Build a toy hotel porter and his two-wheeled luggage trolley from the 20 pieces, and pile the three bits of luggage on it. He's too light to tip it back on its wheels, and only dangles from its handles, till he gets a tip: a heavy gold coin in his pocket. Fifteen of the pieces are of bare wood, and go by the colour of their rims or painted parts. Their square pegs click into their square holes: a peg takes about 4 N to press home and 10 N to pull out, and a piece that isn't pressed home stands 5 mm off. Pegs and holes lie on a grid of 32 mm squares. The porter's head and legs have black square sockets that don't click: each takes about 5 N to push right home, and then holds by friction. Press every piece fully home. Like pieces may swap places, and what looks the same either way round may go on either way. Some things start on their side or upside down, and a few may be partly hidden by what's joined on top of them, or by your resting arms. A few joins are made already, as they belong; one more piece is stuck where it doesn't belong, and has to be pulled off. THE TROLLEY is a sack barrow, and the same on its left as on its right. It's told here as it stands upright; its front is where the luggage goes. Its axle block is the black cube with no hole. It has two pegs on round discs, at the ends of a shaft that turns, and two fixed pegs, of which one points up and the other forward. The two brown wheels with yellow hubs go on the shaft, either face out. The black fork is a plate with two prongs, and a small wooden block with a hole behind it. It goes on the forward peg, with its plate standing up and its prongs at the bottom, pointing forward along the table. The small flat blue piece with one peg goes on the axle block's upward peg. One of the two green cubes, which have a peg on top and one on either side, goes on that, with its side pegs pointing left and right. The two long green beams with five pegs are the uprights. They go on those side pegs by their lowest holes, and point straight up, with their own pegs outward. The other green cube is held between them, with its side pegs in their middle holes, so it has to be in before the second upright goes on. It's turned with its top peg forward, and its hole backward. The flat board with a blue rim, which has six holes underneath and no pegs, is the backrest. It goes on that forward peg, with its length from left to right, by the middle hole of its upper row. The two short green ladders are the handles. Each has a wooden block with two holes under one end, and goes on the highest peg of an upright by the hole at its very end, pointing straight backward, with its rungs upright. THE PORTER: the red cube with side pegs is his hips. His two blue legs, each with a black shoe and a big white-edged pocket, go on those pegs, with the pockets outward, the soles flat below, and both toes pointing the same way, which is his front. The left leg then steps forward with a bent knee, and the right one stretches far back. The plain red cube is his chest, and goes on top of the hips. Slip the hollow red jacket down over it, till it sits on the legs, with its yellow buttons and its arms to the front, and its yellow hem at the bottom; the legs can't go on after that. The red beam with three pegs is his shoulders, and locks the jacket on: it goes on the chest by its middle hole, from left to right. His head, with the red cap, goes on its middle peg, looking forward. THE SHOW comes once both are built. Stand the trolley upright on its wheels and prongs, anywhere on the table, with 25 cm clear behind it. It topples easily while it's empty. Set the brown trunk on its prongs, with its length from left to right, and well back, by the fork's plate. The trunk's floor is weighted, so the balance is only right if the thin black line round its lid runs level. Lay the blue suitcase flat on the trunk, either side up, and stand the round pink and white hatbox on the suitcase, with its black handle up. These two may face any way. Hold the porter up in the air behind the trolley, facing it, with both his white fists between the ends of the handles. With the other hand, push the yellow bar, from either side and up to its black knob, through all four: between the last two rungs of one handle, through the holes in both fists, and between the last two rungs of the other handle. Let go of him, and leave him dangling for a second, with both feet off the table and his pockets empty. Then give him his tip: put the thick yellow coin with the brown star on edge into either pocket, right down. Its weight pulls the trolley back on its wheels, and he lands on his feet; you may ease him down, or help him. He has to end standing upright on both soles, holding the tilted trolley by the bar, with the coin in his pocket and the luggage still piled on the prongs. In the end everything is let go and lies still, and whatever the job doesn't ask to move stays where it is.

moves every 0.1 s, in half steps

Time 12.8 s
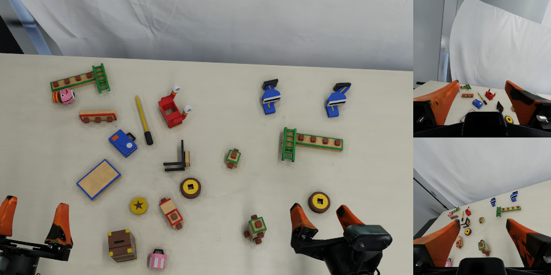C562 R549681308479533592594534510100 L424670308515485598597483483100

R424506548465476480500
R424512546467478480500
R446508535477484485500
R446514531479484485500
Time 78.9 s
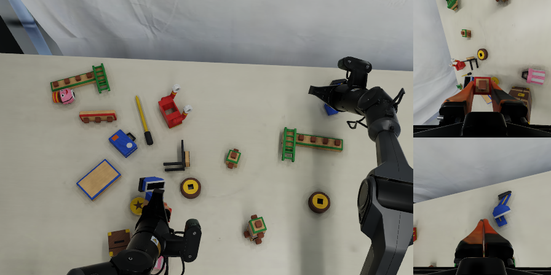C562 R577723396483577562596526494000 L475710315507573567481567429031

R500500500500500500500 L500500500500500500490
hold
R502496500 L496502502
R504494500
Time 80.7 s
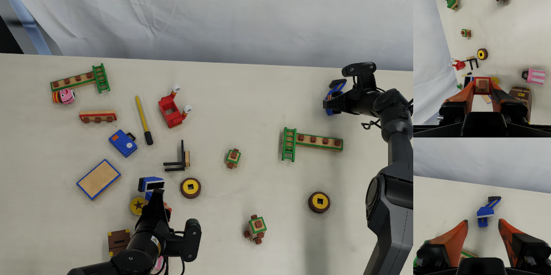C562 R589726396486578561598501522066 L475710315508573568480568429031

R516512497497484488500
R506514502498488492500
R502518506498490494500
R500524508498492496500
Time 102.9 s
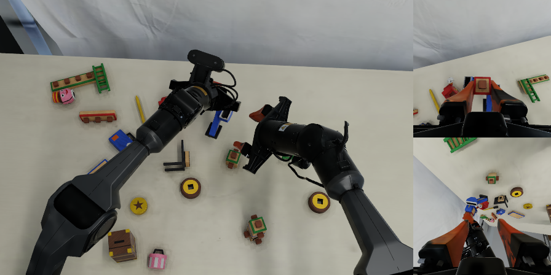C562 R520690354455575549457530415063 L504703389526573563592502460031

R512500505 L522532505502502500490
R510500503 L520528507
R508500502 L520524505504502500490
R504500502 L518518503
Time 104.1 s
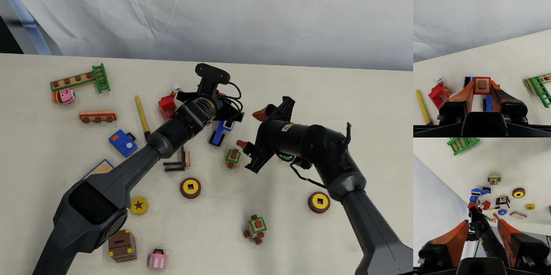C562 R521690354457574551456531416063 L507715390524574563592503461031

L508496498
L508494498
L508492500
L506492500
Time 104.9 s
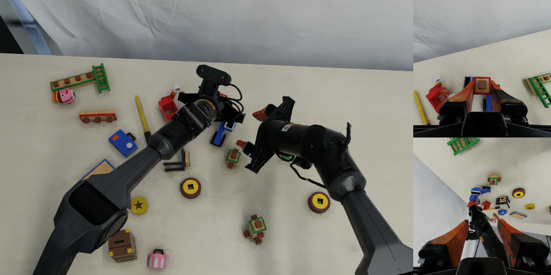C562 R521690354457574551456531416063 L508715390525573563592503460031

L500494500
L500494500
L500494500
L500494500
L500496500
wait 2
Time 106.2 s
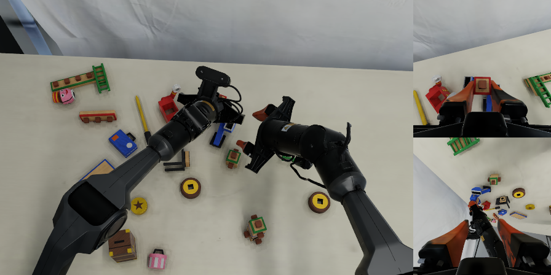C562 R521690354457574551456531416063 L508716390526573563592503460031

L500510500
L500508500
L500506500
L500506500
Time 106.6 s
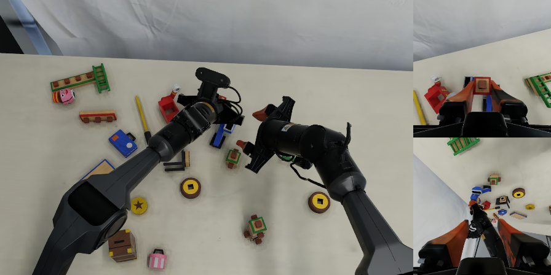C562 R521690354457574551456531416063 L507717390526573564592503460031

L500504500
L500504500500502502516
L500504500500502502516
L500504500500500502513
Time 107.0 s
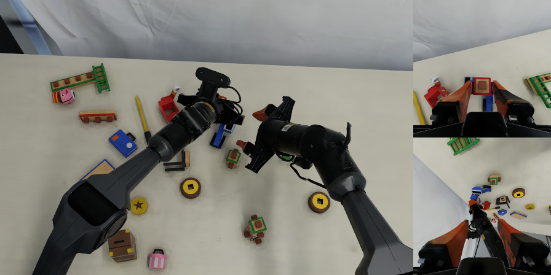C562 R521690354457574551456531416063 L508717390526572564591503460045

L498506500
L498506498
L498506498
L498506498
L498506498
L498506498
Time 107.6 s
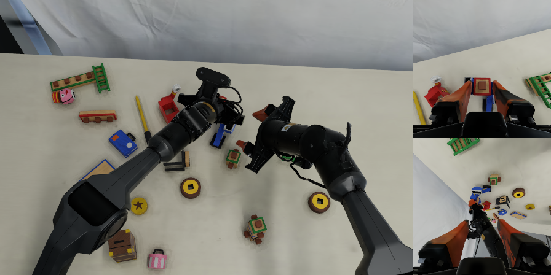C562 R521690354457574551456531416063 L508717390526572564591503459045

L498506498
L498506500
L498506500
L498504500
L498504500
hold
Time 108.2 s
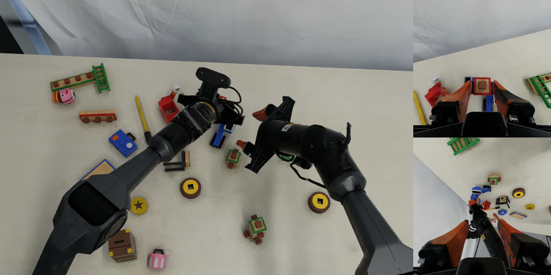C562 R521690354457574551456531416063 L508717390525572564591504460045

hold
hold
hold
L495488488
L491474474
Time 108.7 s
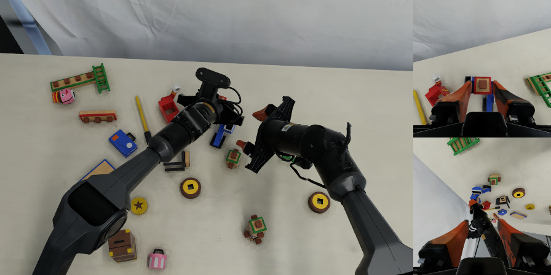C562 R521690354457574551456531416063 L507717389525573564591504460045

L464462468496506504500
L444448471496510506500
L455456480498510506500
L444482499494514508500
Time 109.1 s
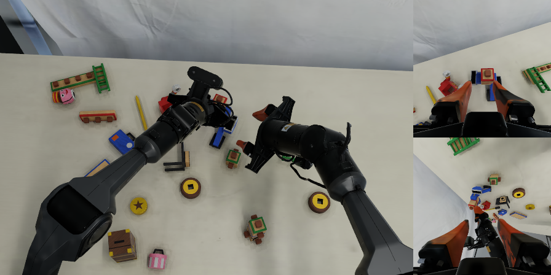C562 R521690354457574551456531416063 L501711385526575561589506455045

L435506512491518513500
L427524514487526513500
L425530512485530513500
L430534508486532509540
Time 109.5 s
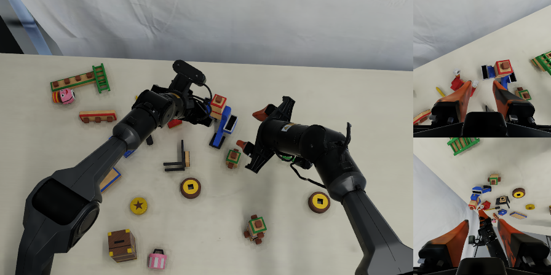C562 R521690354457574551456531416063 L490714387529580552581508442052

L436540503486536505540
L442546503488536501526
L444548501490536499507
L448548501494536494500
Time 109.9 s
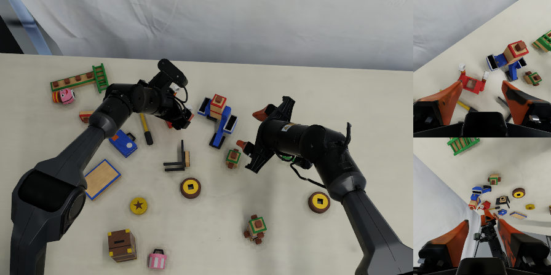C562 R521690354457574551456531416063 L481719388538583541568505427085

L450544501497536490500
L450542503501534486500
L452540505505532484500
L466530502503522488500
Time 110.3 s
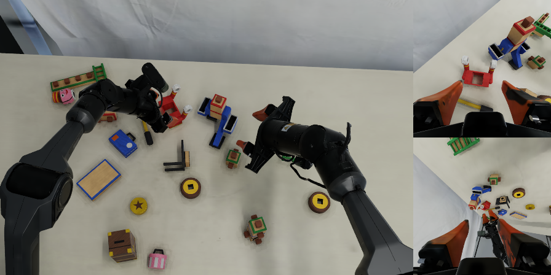C562 R521690354457574551456531416063 L472725390551579535553503415085

L472528500503516488500
L476526499503512488500
L480526497503512490500
L480524499501510490500
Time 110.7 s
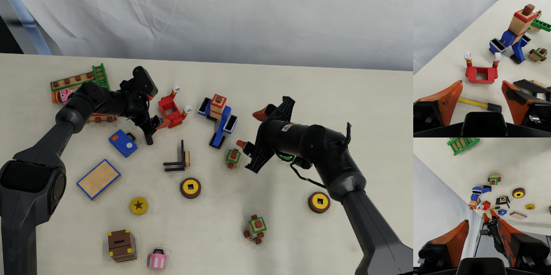C562 R521690354457574551456531416063 L469728391557575534547504412085

L484518497500506492500
L492518496498504494500
L500518498498502494500
L502520500498502494500
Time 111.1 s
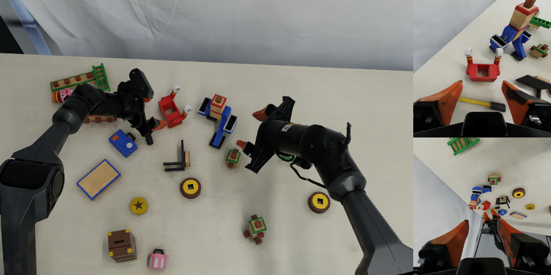C562 R521690354457574551456531416063 L467731391559573533545504411085

L502520502500502494500
L502516504
L500508504
hold
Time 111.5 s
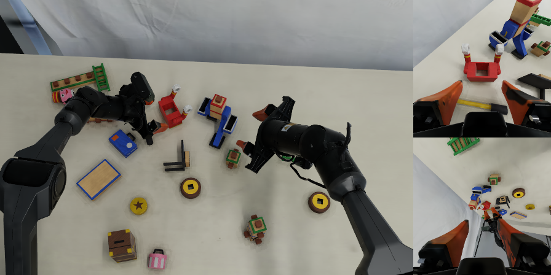C562 R521690354457574551456531416063 L468734391561573532543503410085

hold
L498498502
hold
hold
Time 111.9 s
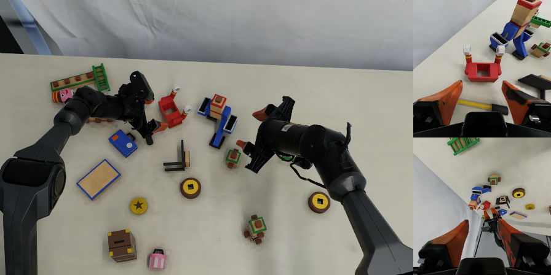C562 R521690354457574551456531416063 L468733391561572533544503410085

hold
hold
hold
L508512500
L514522499500502500500
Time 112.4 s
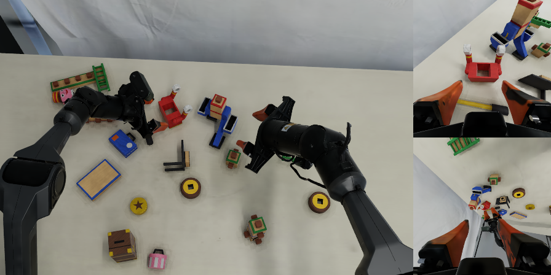C562 R521690354457574551456531416063 L468734391562572532544502410085

L520526503
L520524507
L523516511
L521510513
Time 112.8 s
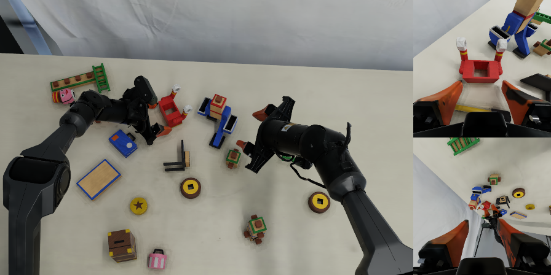C562 R521690354457574551456531416063 L470739391562572530543501410085

L519508513
L517508513
L517508511
L515506509
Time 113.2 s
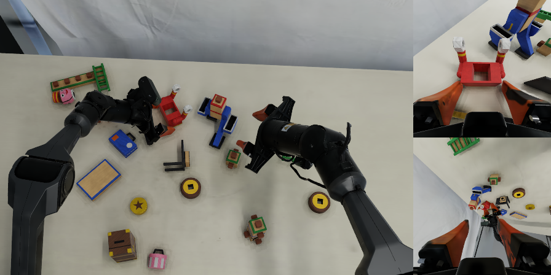C562 R521690354457574551456531416063 L472741392562572531542502409085

L513502509
L508498508
L506496508
L504496506504498502460
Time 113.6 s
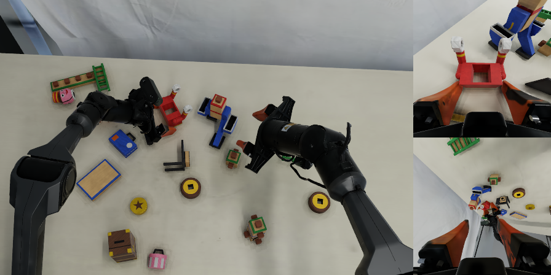C562 R521690354457574551456531416063 L473741393562572531542502409078

L504496506504498502460
L504496506502498500460
L504498502502500500460
L502498502502500500460
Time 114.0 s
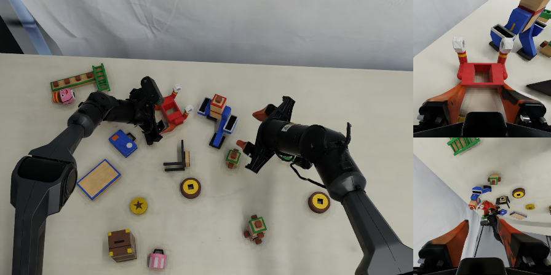C562 R521690354457574551456531416063 L473741393562572532543503410067

L500498502502500500460
hold
hold
hold
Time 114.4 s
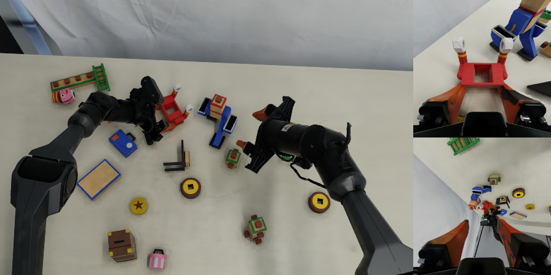C562 R521690354457574551456531416063 L473741393562572532543503410067

hold
R512494493502502500500 L500480498
R525490489502506500500 L502462498
R521490489 L508436500500498502490
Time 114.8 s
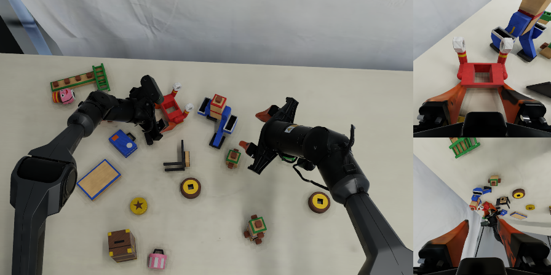C562 R523690354457574552454532417063 L473739394561572533544504410067

R512492493 L514414501502496502490
R504496498 L520410501504496502490
L530408496504496502490
L534410494502492504490
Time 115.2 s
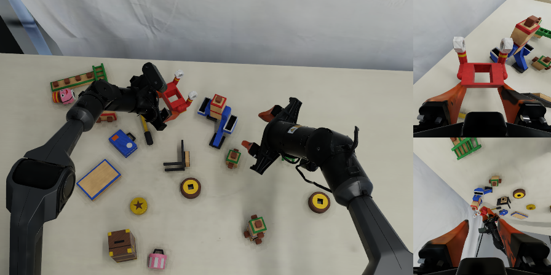C562 R524689353458574552454532417063 L476726395559572537547506412067

L538410492502490504490
L528430495502492504490
L528432493502488502490
L532430490500484502490
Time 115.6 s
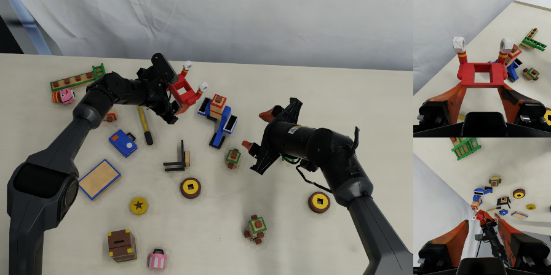C562 R524689353458574552453532418063 L482716393556573539551507415067

L532428492500480502490
L538420492502474502490
L544416490504468500490
L546418490504464498490
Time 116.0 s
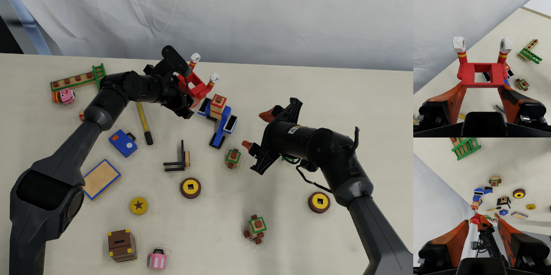C562 R524689353458574552453532418063 L489706391549575545562506422067

L546420490506462494490
L546432490506460492490
L544442490505460490490
L546462492503460488490
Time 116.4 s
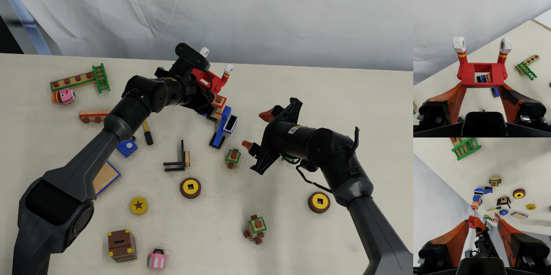C562 R524689353458574552453532418063 L498699388540574554577505437067

L548480491503460488490
L540500494503468490490
L528518499504476494490
L520528503502484496490
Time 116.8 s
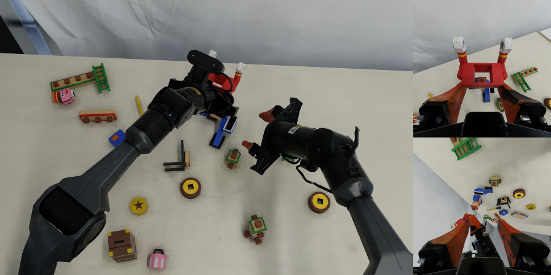C562 R524689353458574552453532418063 L505699385534572560587501450067

L510534505500488498490
L504526506502492500490
L502522504
L502518506
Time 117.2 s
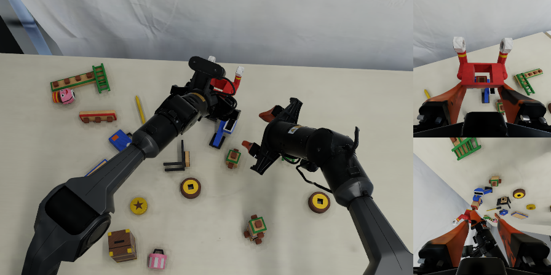C562 R524689353458574552453532418063 L505703385531573561589500455067

L502518506
L502518506
L502520506
L502520504
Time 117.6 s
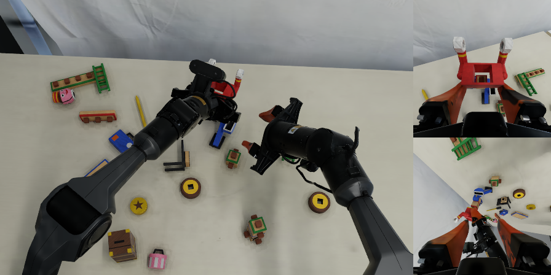C562 R524689353458574552453532418063 L506706385531572561589500455067

L502514504
L500508504
L500504506
L500502506
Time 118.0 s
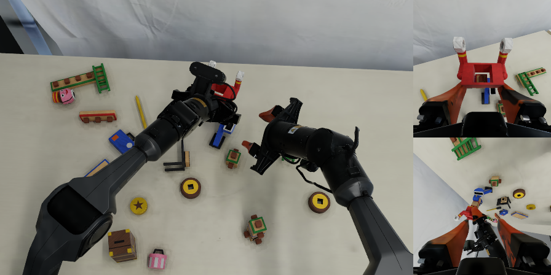C562 R524689353458574552453532418063 L506707385531573561589500455067

L500500506
L500500506
L500500504
hold
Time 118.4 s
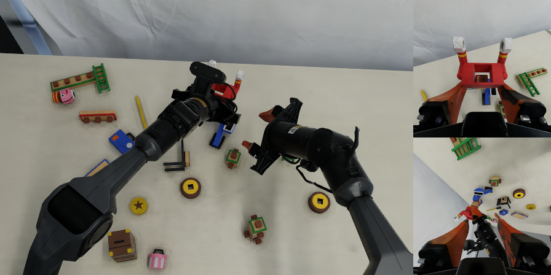C562 R524689353458574552453532418063 L506707386531572562589501455067

hold
hold
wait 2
L498508494510498495490
L495512490524498491490
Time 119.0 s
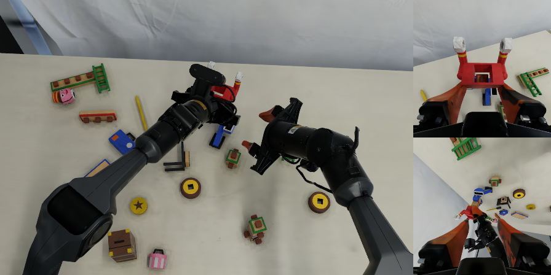C562 R524689353458574552453532418063 L505710385530570564590502456067

L498510492529500486490
L502496498529500484490
L504486500521502487490
L502484500512500491490
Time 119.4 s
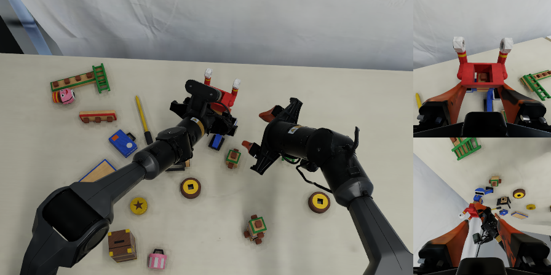C562 R524689353458574552453532418063 L505713384534559573590503456067

L500488500506500496490
L500486506
L501484512500500498490
L501484512
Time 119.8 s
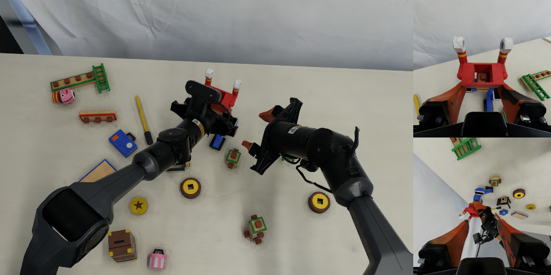C562 R524689353458574552453532418063 L506713384535558573589502455067

L501482512488498505490
L499484514477496511490
L495486510473498515490
L492492502471500514490
